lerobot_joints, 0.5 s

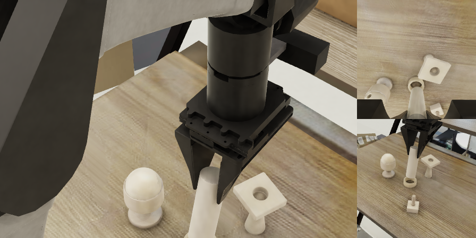R joints 8 104 86 -70 1 1, 295 38 111, 3 -1 -100, 13 -99 2, 26. Camera 7 -214 590, 49 51 -71, 72 -70 0
{"j1.pos": 8.0, "j2.pos": 103.9, "j3.pos": 85.7, "j4.pos": -70.2, "j5.pos": 1.1, "j6.pos": 0.6, "grip.pos": 35}

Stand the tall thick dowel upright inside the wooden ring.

{"j1.pos": 8.4, "j2.pos": 103.5, "j3.pos": 81.9, "j4.pos": -67.0, "j5.pos": 1.2, "j6.pos": 1.1, "grip.pos": 21}
